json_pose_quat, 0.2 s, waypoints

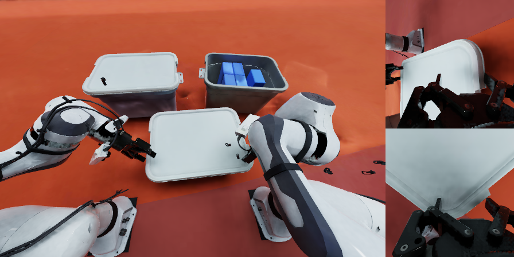R 213 -268 167, -9 8 -99, 70 -71 -12, 88. L 208 195 198, -36 -64 -68, 0 72 -69, 88. Camera 67 22 694, 50 -5 -86, -6 -100 2
{"right": {"position": [0.213, -0.268, 0.167], "rotation": [0.054, -0.924, -0.379, 0.028], "gripper": 0.088}, "left": {"position": [0.208, 0.195, 0.198], "rotation": [0.170, -0.068, -0.913, 0.365], "gripper": 0.088}}

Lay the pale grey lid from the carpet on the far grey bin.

{"right": {"position": [0.202, -0.287, 0.257], "rotation": [0.070, -0.926, -0.370, 0.027]}, "left": {"position": [0.215, 0.144, 0.288], "rotation": [0.170, -0.070, -0.907, 0.378], "gripper": 0.087}}
